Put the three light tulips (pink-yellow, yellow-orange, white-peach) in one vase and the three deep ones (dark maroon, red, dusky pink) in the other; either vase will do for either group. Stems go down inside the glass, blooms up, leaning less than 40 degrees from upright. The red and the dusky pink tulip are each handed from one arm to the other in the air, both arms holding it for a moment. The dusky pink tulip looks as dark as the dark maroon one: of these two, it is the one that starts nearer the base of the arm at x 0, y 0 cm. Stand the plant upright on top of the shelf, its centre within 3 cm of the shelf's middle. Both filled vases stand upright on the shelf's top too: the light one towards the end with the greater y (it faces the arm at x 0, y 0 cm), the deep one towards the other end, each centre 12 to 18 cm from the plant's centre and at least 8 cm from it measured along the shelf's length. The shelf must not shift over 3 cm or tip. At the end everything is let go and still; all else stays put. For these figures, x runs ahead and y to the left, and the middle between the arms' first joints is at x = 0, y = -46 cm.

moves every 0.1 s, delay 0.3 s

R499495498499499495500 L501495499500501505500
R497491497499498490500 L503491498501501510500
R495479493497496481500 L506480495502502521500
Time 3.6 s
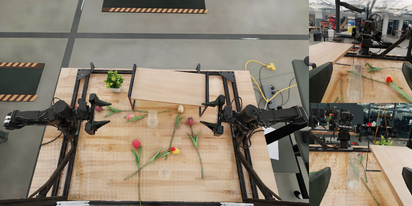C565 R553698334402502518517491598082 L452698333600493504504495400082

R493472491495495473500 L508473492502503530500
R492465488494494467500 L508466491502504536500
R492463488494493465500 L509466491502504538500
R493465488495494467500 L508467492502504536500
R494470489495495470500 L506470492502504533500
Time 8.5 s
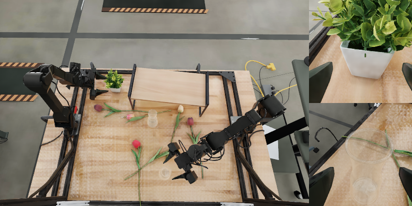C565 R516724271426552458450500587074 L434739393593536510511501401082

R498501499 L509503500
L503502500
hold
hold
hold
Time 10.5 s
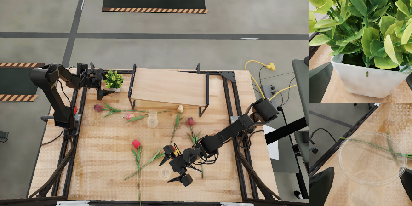C565 R511727269426552458451500587069 L443742394593536510510500401076

R500499500500500500472 L501500499500500500468
R500499500500500500473 L500499500500500500468
R500499500500500501473
hold
hold
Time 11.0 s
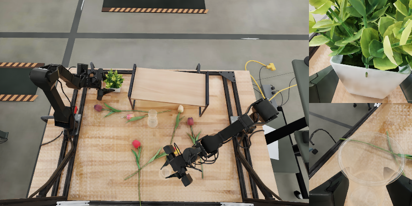C565 R511727269426552458451500587039 L443742394593536510511500401063

R500495500 L500495501
R500490500 L500488501
R501476503 L502473499
R502465505 L503461498
R507461519 L507449493
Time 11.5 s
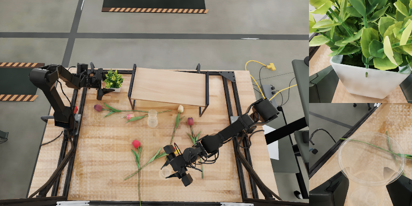C565 R511726269426552458451500587039 L443741394593536510511500401063

R512464532 L511443489
R518468546501500500490 L516438485
R522471553 L517436484
R523473556 L519437482
R523473555 L519438483
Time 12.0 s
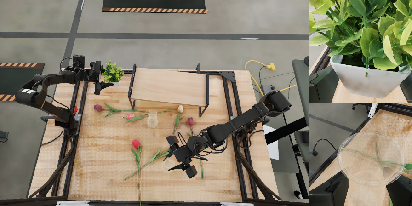C565 R514710278425552458451500587039 L446719391593536510511500401063

R523471556501499501490 L528451485501498499490
R523472555 L537464488500496499490
R522473556501504501490 L552485491500495499490
R522474557501508500490 L561497494500493500490
R523480559500519500490 L566506495500493500490
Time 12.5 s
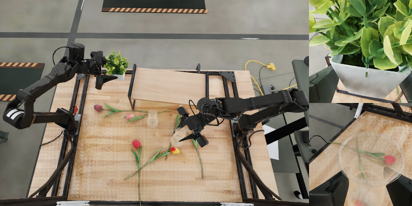C565 R525696306425552458451500587039 L458691383593535511512500401063

R524484561499528501490 L566505497500492499490
R523488562499534501490 L567505496500492499490
R523489564499537500490 L567504496500492499490
R524490564499539500490 L564506496500493499490
R525488564500539501490 L561507496500493499490
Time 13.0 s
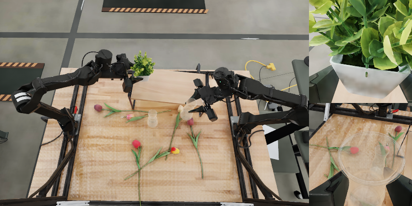C565 R537685336416551482479500598039 L489691381591536522523501403063

R524491561500537501490 L545517497500494500490
R523494558500535501490 L530526498500496500490
R516506541500525501490 L513527501
R510518527500516501490 L504524501
R503525512500507500490 L500515500
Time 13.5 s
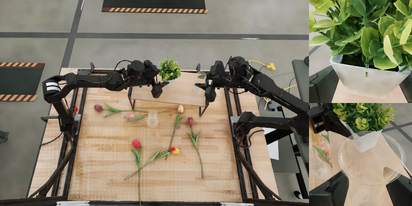C565 R549681368423552537543500590039 L517698379588536532534501406063

R501522505 L500507500
R500514501 L500502500
R500508500 L500502500
hold
hold
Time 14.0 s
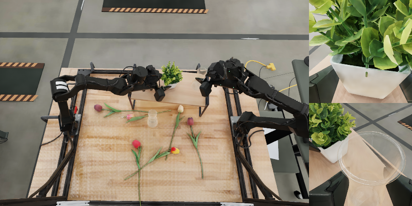C565 R553689378432552552560499580039 L519706379588535533535501406063

hold
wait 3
R500501500
R500501500 L500499500499501500514
R500502500 L500499500499501500514
R500502500 L495498498499501500518
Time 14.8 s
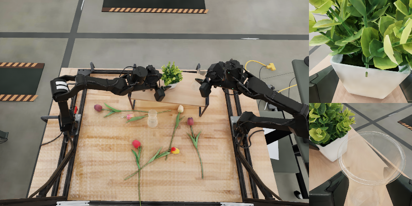C565 R553691378432552552560499580039 L519706379588535533535501406063

R501502500 L491494497500500500509
R500502500 L479488493500500500505
L469484489
L461480484
L458479480499500500500
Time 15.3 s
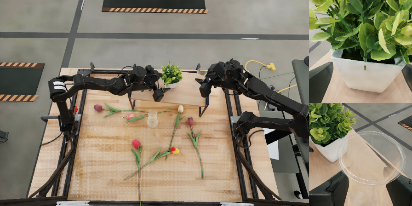C565 R553691378432551552560500580039 L516705378588536532534500406081

L467486468496499502500
L478495458494498504500
L487507447493496506500
L491515440492495507500
L485521441493493509500
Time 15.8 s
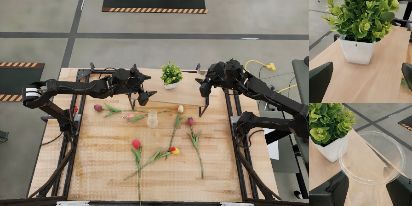C565 R553691378432551552560500580039 L500697366587539532535498406081

L477523445494491510500
L469523453497489510492
L465520457499489509492
L471512472501492506492
L479506482502495503500
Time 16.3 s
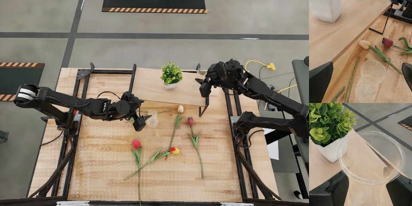C565 R553691378431551552560500580039 L491706338576554536546495411080

L491501493501497501500
L497499497
L501499501
hold
hold
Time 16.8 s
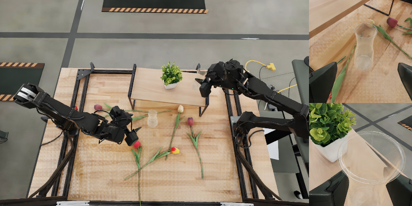C565 R553691378431551552560500580039 L480711327567559545556500417072

hold
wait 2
L505503503501500499500
L510508506501500498500
R500499499500501500519 L521519513503500497500
R500499500500501500519 L529527518504500496500
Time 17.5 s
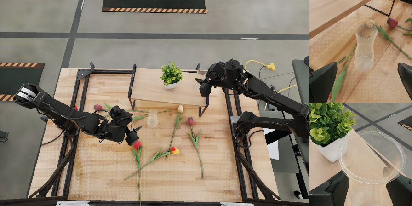C565 R553691378431551552560500580039 L481711327567559545556500417072

R504496497500500500522 L531527520504500496500
R508492495500500501509 L529524519503500496500
R518484486 L525520517
R525477480 L522516514
R531471476 L515510509
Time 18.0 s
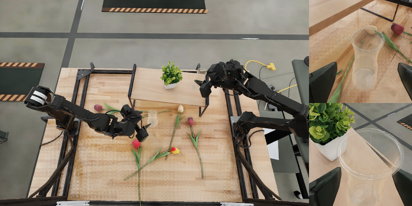C565 R554691378432552552561500579060 L492721335570552548556501417072

R533470474 L510507506
R526474480 L504504502
R518482486500501500500 L502501501
R509490493
R503496497
